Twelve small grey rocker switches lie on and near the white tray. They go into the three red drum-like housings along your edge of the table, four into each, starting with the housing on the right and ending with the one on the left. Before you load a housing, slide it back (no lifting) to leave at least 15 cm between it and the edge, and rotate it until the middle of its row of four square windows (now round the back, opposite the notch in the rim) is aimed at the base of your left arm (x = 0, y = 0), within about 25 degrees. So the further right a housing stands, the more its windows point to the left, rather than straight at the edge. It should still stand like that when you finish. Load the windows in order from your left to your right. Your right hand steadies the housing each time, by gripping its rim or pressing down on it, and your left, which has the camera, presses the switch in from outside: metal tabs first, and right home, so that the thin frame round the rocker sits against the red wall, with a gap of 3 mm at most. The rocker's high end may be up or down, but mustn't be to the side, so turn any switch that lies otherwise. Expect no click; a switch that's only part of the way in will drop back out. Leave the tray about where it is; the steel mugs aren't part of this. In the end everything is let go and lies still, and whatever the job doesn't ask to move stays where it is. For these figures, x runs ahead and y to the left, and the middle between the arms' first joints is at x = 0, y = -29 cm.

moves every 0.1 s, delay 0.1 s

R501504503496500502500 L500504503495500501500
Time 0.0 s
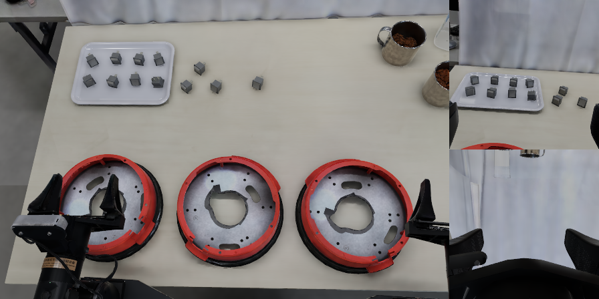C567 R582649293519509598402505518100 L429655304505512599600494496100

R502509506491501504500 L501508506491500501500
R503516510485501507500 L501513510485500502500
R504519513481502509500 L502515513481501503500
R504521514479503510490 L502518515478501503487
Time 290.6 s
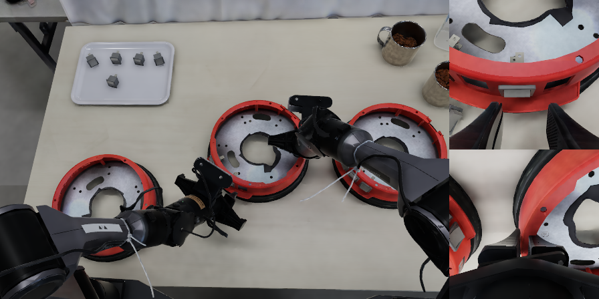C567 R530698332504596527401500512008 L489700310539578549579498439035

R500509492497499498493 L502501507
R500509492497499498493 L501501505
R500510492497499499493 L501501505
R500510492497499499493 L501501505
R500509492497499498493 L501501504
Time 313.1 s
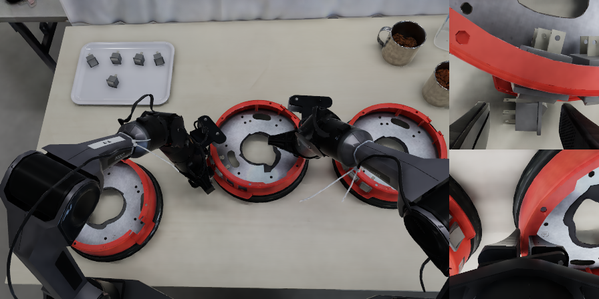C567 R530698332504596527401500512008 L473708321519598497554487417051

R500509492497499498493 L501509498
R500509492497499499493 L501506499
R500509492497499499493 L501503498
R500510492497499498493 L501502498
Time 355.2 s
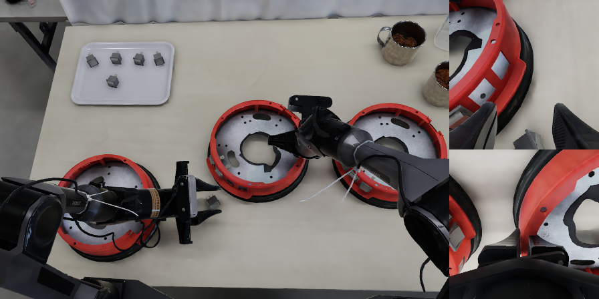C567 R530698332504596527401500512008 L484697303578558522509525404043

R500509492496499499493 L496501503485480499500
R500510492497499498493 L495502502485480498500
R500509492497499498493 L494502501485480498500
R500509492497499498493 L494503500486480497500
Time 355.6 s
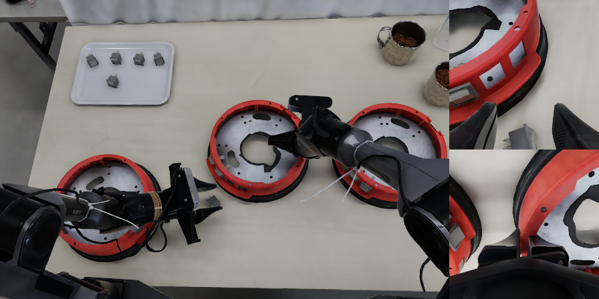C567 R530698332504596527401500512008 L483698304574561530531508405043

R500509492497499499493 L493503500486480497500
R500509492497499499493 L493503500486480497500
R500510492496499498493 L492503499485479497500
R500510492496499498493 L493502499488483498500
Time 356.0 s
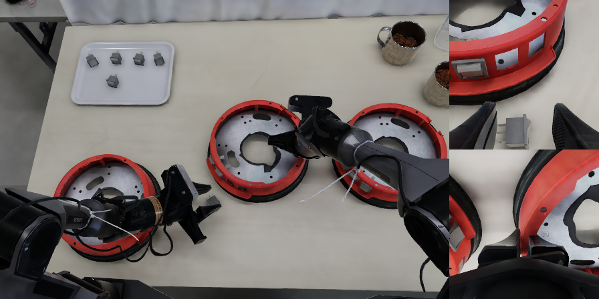C567 R530698332504596527401500512008 L481699305569563536552493415043

R500509492497499499493 L493502498490486498500
R500509492497499499493 L496501498494492499500
R500510492497499498493 L497500498497496500500
R500510492497499498493 L499499498
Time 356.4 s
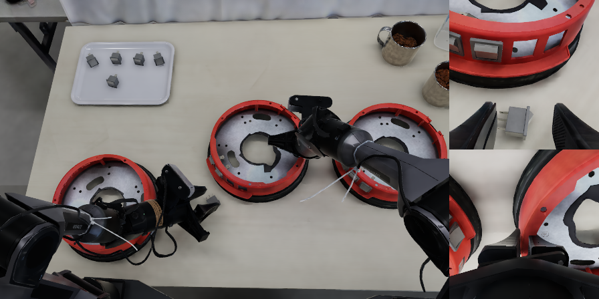C567 R530698332504596527401500512008 L479700305565565539561485422043

R500509492497499499493 L499499498
R500509491496499499493 L499499498
R500510492496499498493 L499499498
R500509492497499498493 L499499498
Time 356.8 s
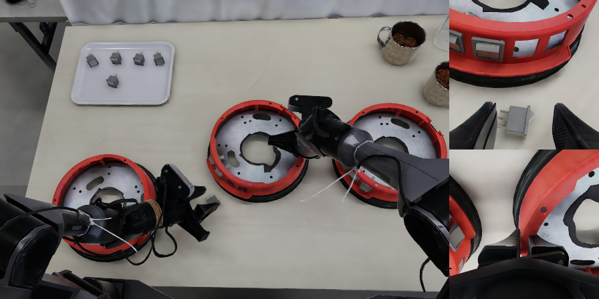C567 R530698332504596527401500512008 L479699305565565539562485423043

R500509492497499498493
R500510492496499499493
R500509492497499499493
R500509492497499498493
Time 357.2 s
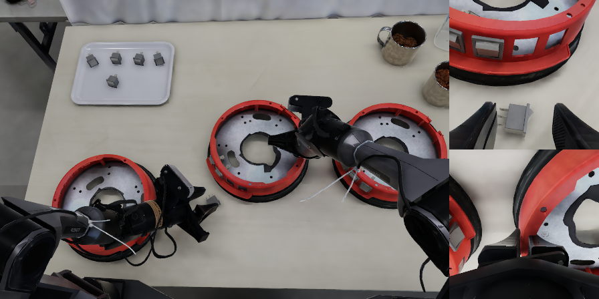C567 R530698332504596527401500512008 L479699304565566539562485423043

R500509492497499498493
R500510491496499499493
R500510492496499499493 L500503503502508501500
R500509492497499498493 L500507506503515502500
R501509492497499498493 L504511507503513501511
R500509492497499498493 L509513506502509499511
R500509492497499499493 L508509505502503499505
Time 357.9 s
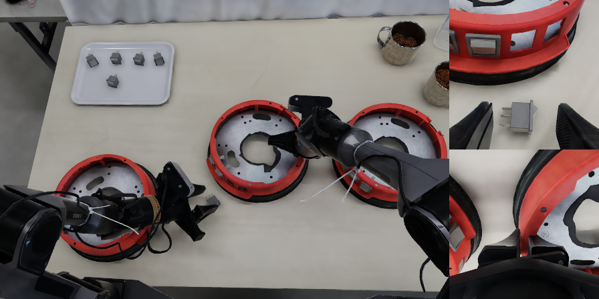C567 R530698332504596527401500512008 L479703305568567531552487416053

R500509491496499499493 L507508506
R500509492497499498493 L506508506
R500509492497499498493 L507508506
R500509492497499498493 L507508506
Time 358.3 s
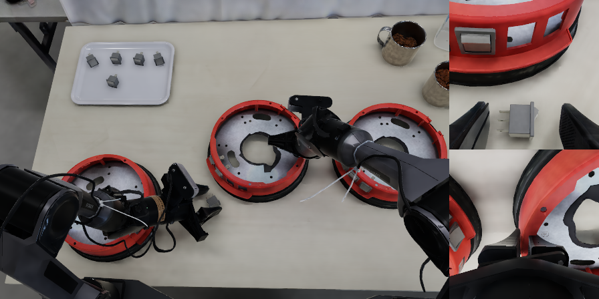C567 R530698332504596527401500512008 L480706306568566532552487416053

R500509492497499499493 L506506506
R500510492497499499493 L505506505501501499494
R500510492497499498493 L504507505501501499494
R500509492496499499493 L504506504
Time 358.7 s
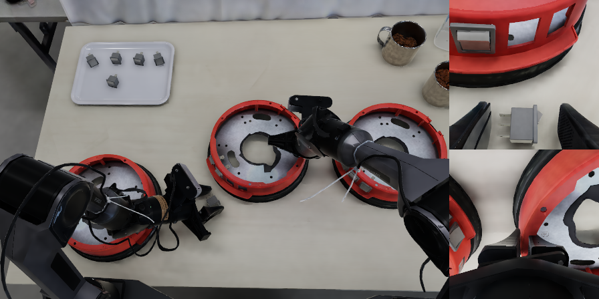C567 R530698332504596527401500512008 L481708306568567531552487415048

R500509492496499499493 L503504504
R500509492497499498493 L503502504
R501509492497499498493 L503501504
R501509492497499498493 L503500504
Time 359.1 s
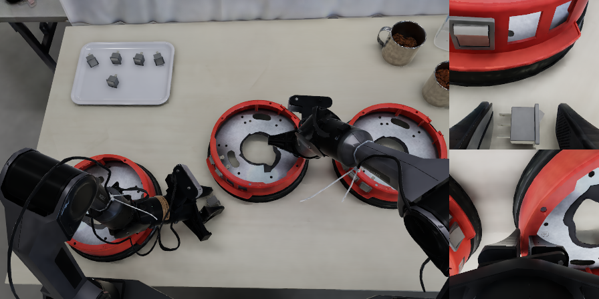C567 R530698332504596527401500512008 L482709306568566531552487415048

R500509492497499499493 L503500503
R500510491496499499493 L502500503
R500509492497499498493 L502500503
R500509492497499498493 L501500502
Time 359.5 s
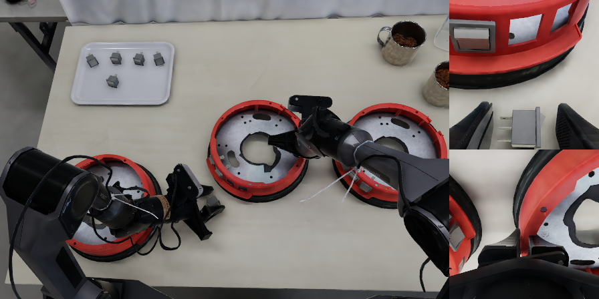C567 R530698332504596527401500512008 L482709307568566531551487415048

R501509492497499498493
R500509492497499499493
R500510492496499499493
R500510492497499498493
R500509492497499498493
R500509492497499498493 L500500500500500500494
R500510491496499499493 L500500500500500500494
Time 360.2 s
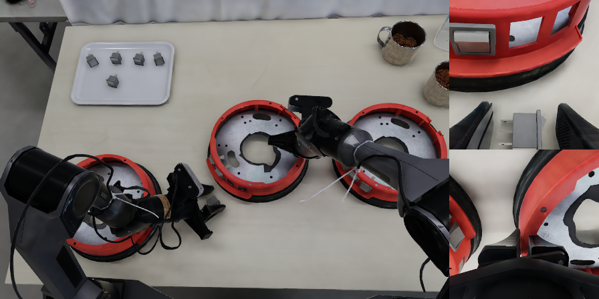C567 R530698332504596527401500512008 L482709307569566531551487415045

R500510492496499499493 L500500500500500500488
R500509492497499498493 L500500500500500500488
R501509492497499498493 L500500500500500500488
R501509492497499498493 L500500500500500500488
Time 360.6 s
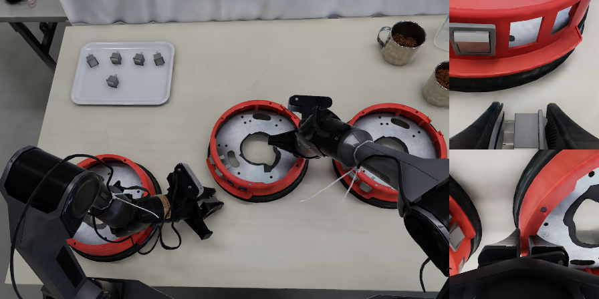C567 R530698332504596527401500512008 L482709307569566531551487415032

R500510491496499499493 L500500500500500500488
R500509492497499499493 L500500500500500500494
R500509492497499498493 L500500500500500500494
R501510492497499498493 L500495500500500500494
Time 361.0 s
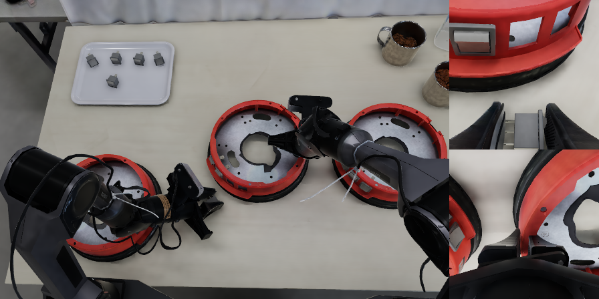C567 R530698332504596527401500512008 L482709307569566531551487415032

R500509492496499499493 L500491500500500500504
R500509492497499499493 L499492500
R500510492497499498493 L499495500
R501509492497499498493 L500497500
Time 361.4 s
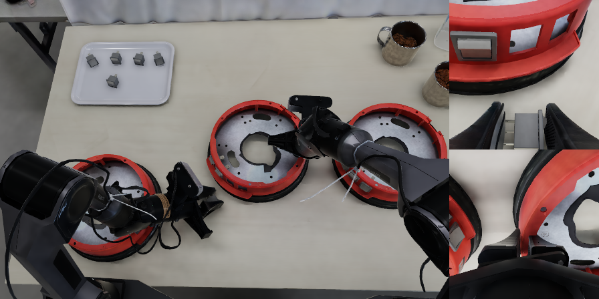C567 R530698332504596527401500512008 L482707307569565532551487415032

R500509491496499499493 L500498500
R500510492496499499493 L500497500
R500510492497499498493 L499497500
R501509492497499498493
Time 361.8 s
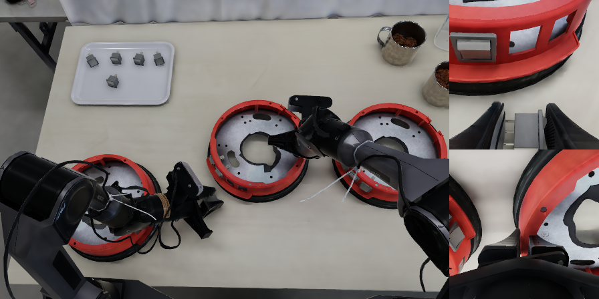C567 R530698332504596527401500512008 L482707307569565532551487415032

R500509492497499498493
R500509492497499499493
R500510492496499499493
R500510492496499498493
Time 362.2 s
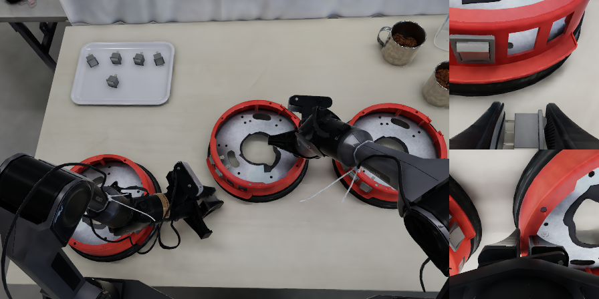C567 R530698332504596527401500512008 L482707307569566531551488415032

R500509492497499498493
R500509492497499498493
R500509492497499499493 L500494500
R500510492496499499493 L501488500
R500510492496499498493 L498488503503502507500
R500509492497499498493 L496491506507503513500
R501509492497499498493 L493495507509504518500
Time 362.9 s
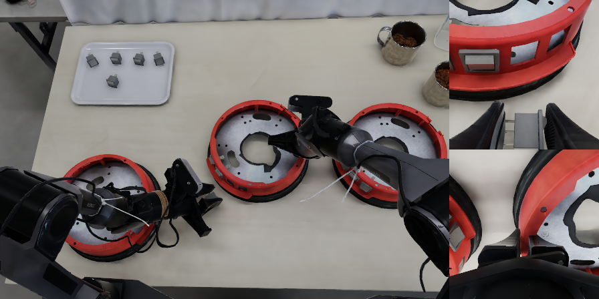C567 R530698332504596527401500512008 L482703308565568533550494414032

R500509492497499499493 L492498507510505520500
R500509492497499499493 L490499507510505521500
R500509492497499498493 L490499506510506522500
R500510492497499499493 L490498502508507522500
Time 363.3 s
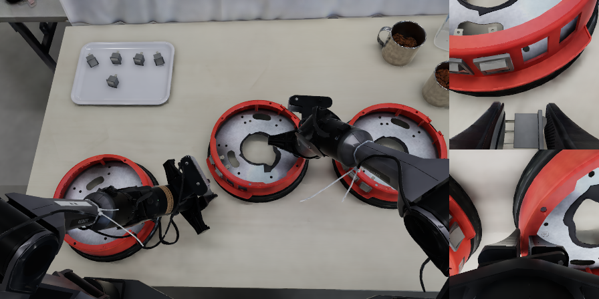C567 R530698332504596527401500512008 L478702311550578537544514411032

R500509492496499499493 L490498498506508523500
R500509492496499498493 L491498493504509523500
R501509492497499498493 L491498490502510524500
R500509492497499498493 L492499487499510523500
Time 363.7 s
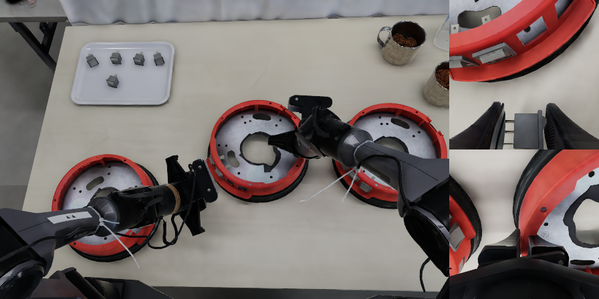C567 R530698332504596527401500512008 L475701310533586539529530409032

R500510492497499498493 L493499483496512523500
R500510491496499499493 L495501479493511523500
R500509492496499499493 L495501479493512522500
R500509492497499498493 L496503479492511522500
